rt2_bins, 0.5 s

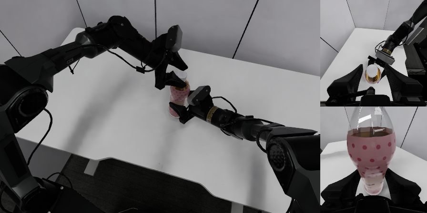R 407 5 89, 40 86 -33, 90 -43 -1, 61. L 402 5 226, 11 -78 -62, -99 -14 1, 59. Camera 20 -39 696, 48 14 -86, 28 -96 0

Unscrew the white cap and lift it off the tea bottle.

0 128 127 127 126 128 127 204 128 128 128 128 128 127 255
